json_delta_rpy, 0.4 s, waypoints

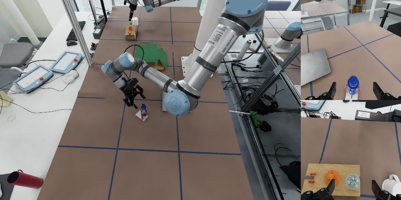R 664 -577 150, 34 1 -94, 4 -100 0, 88. L 463 546 177, -62 35 -71, 49 87 0, 88. Camera 378 1109 1013, 2 -58 -82, -100 -4 -1

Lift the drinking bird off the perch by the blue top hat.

{"right": {"position": {"x": 0.0, "y": -0.1, "z": -0.3}, "rotation": {"roll": 0.0, "pitch": 0.0, "yaw": -0.1}}, "left": {"position": {"x": -13.2, "y": 5.7, "z": -15.0}, "rotation": {"roll": 0.0, "pitch": 0.0, "yaw": -0.3}}}
